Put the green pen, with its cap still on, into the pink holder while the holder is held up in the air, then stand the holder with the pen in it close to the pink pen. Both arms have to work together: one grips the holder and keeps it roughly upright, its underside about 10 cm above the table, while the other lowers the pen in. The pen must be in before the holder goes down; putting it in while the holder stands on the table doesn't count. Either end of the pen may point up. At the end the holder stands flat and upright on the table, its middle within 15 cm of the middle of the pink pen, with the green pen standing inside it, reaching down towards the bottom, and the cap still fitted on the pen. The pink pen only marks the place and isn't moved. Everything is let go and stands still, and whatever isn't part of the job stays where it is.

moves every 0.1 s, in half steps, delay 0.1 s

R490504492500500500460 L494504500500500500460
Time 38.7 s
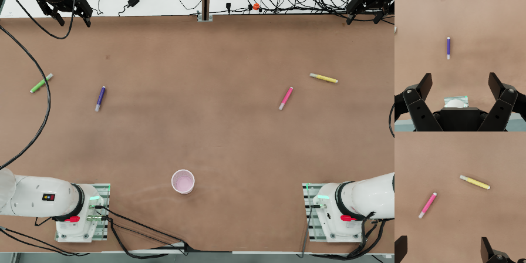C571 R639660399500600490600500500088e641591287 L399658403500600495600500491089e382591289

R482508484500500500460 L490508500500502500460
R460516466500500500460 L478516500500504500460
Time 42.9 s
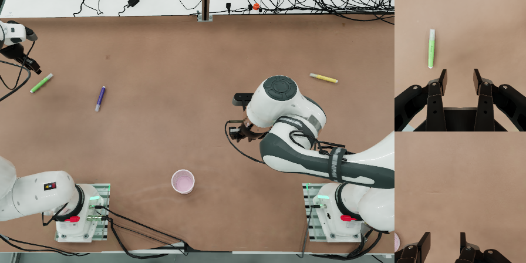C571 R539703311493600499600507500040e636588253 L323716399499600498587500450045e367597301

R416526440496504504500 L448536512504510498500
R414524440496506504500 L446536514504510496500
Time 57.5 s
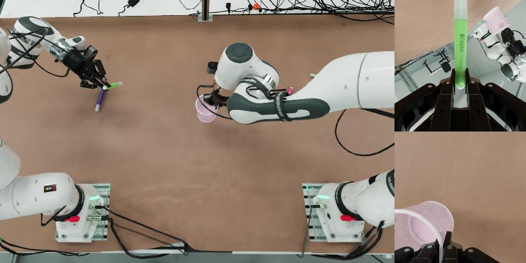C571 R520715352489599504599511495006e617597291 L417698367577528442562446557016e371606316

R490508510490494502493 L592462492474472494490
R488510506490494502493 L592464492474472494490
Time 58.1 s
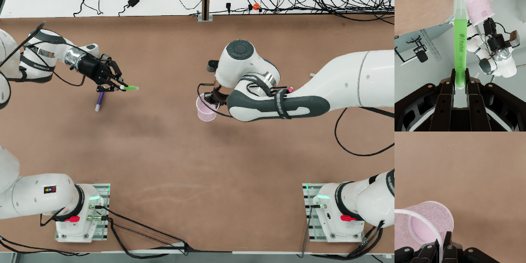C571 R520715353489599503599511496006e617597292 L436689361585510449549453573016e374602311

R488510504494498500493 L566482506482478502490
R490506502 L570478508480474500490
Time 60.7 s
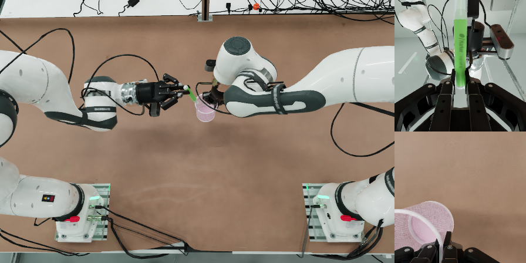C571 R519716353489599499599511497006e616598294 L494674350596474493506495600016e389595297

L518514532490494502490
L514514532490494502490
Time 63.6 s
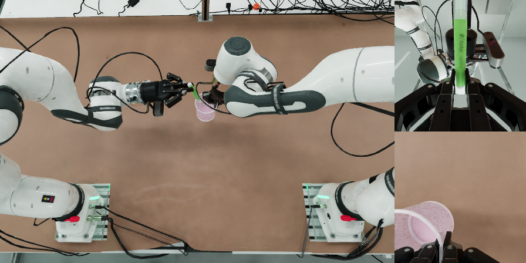C571 R519716354489599500599511497006e616598294 L497677354597475497503501600016e390596300

L526590496
L530598498
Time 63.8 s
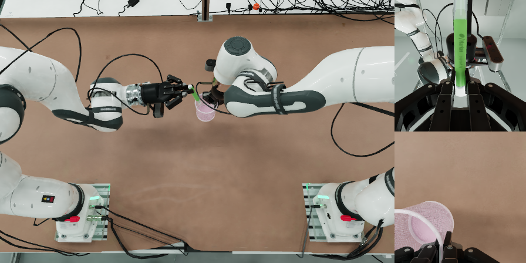C571 R519716354489599500599511497006e616598294 L497682353597476498503502600016e391598303

L532594502
L530582506504502496490
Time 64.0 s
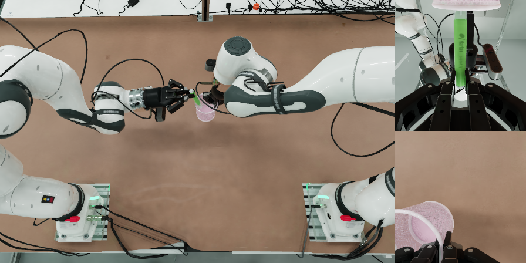C571 R519716354489599500599511497006e616598294 L499688352597476499502503600016e392601308

L524560508506502496490
L520550506506502496490
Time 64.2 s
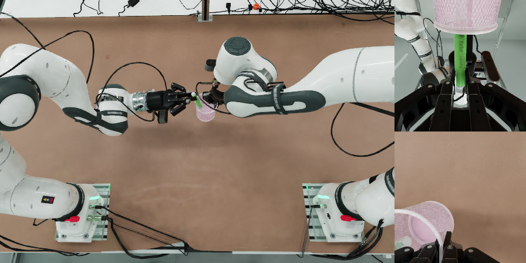C571 R519716354489599500599511497006e616598294 L500691353597476499502503600016e393603311

L518542504506504496490
L516540500506504498490
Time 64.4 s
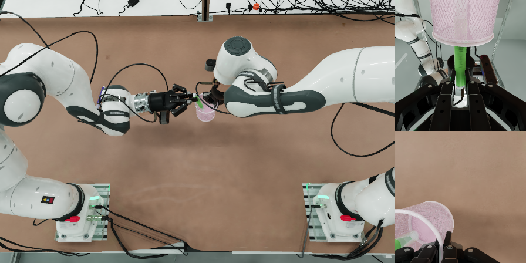C571 R519716354489599500599511497006e616598294 L501694353597475500501503600016e393605314

L516538498506504498490
L514538496506504498490
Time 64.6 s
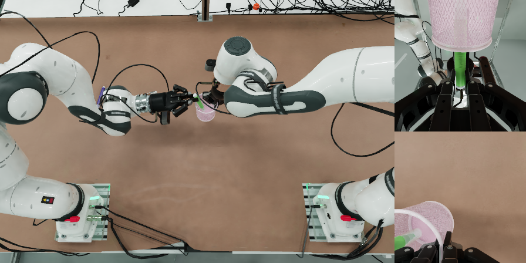C571 R519716354489599500599511497006e616598294 L501696353597475500501503600016e394607315

L514534496506504498490
L514536496506504498490
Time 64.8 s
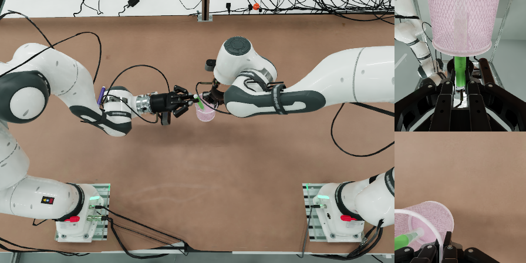C571 R519716354489599500599511497006e616598294 L502697353597475500501503600016e394607316

L514536498508504498490
L512536498508504498490
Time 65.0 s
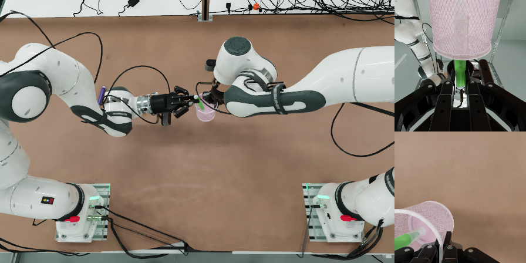C571 R519716354489599500599511497006e616598294 L502698353597475500501503600016e394608317

L512530498506506498490
L510526496506506498490
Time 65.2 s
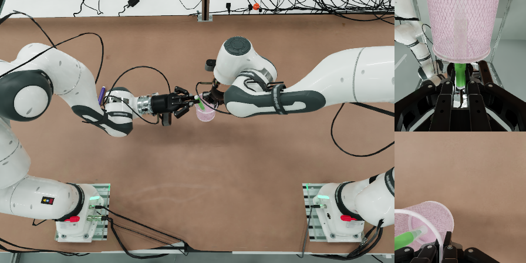C571 R519716354489599500599511497006e616598294 L502699354597475500500503600016e395609318

L510522494506506498490
L508522494506506498490
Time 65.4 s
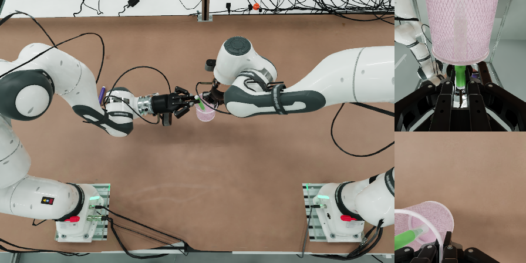C571 R519716354489599500599511497006e616598294 L502699354597475500500503600016e395609318

L508520494506506498490
L508520496506504498490
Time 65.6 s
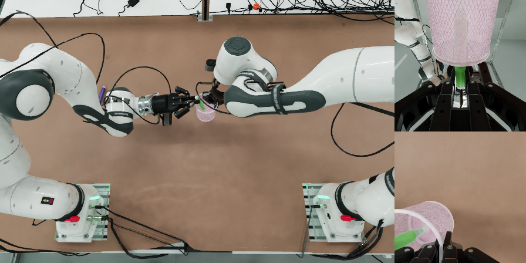C571 R519716354489599500599511497006e616598294 L503700353597476499502502600016e395610319

L506514498
L502506498
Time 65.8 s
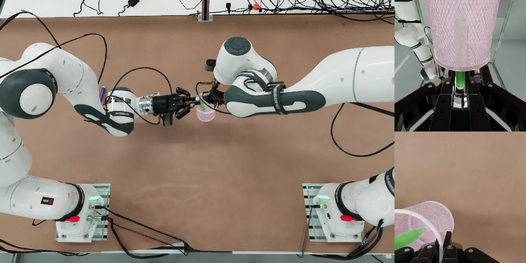C571 R519716354489599500599511497006e616598294 L503702353597476498502501600016e395611320

hold
L498492498
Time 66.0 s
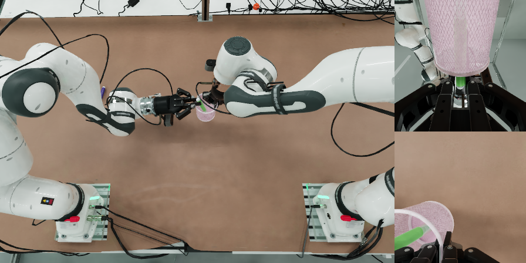C571 R519716354489599500599511497006e616598294 L504703353597475498503500600016e396613321

L496492498
L496492498
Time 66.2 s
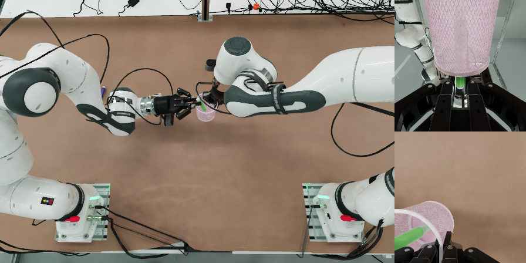C571 R519716354489599500599511497006e616598294 L504703353597475497503500600016e396613321

L496492498
L496494498
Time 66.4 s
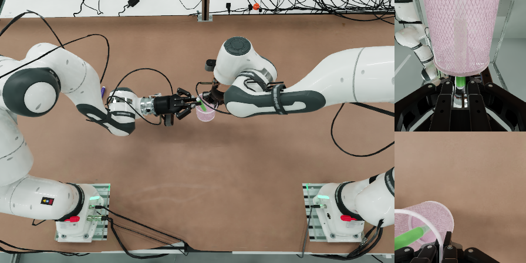C571 R519716354489599500599511497006e616598294 L504703353597475497503500600016e396613321

L496496498
L498496498
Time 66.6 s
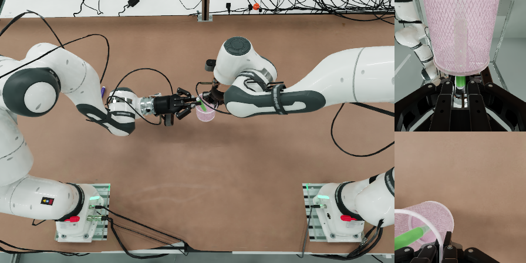C571 R519716354489599500599511497006e616598294 L504702353597474497503500600016e396613321

L498496498
L498496498500500500531
L498496498500500500531
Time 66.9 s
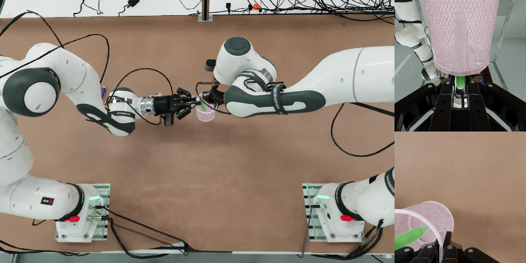C571 R519716354489599500599511497006e616598294 L504702353597474497503500600016e396613322

L498496498500500500530
L498498498500500500519
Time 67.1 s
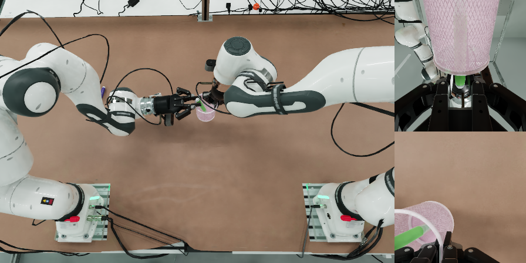C571 R519716354489599500599511497006e616598294 L504702353597474497503500600033e396613321

L498498498500500502507
L498498498
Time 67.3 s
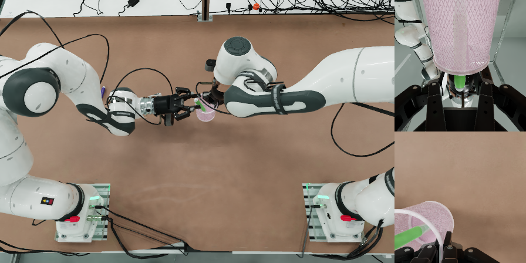C571 R519716354489599500599511497006e616598294 L504702353597474497503500600046e396613321

hold
hold
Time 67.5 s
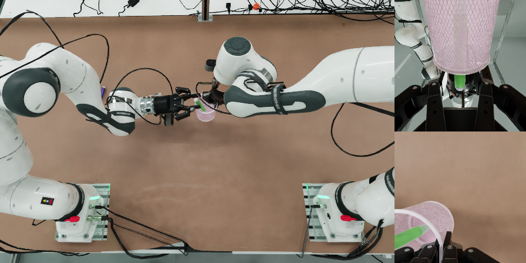C571 R519716354489599500599511497006e616598294 L504702353597474497503500600046e396613321

hold
hold
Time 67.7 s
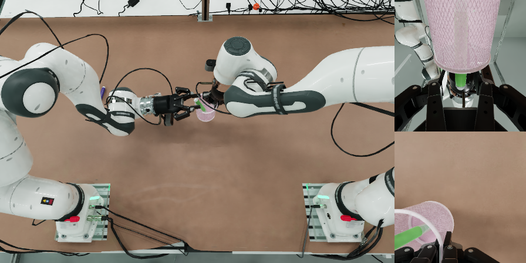C571 R519716354489599500599511497006e616598294 L504701353597474497503500600046e396612321

L500504502
L500504502
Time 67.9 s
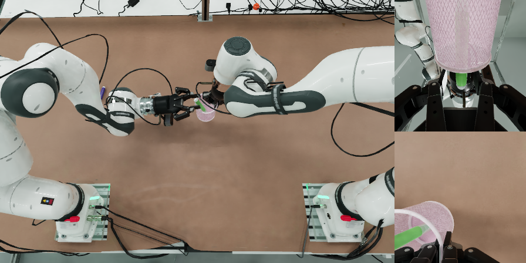C571 R519716354489599500599511497006e616598294 L503702353597474497503500600046e396612321

L500504502
hold
R512500504 L492498502
R524500508 L484492502
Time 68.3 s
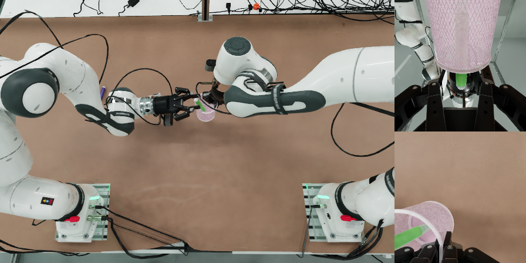C571 R519716354489599500599511497006e616598294 L503702353597475497503500600046e396612321

R552500518 L464482502
R578500526 L448472502
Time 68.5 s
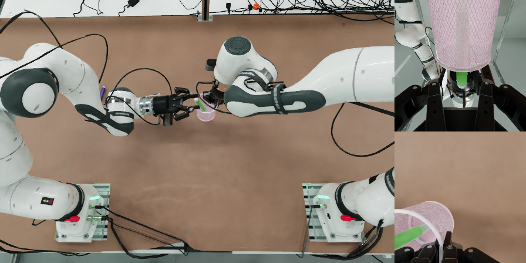C571 R520716355489599500599510496006e617598295 L502702353597475498502499600046e395611320

R580498524 L446468500
R590496522 L436460500
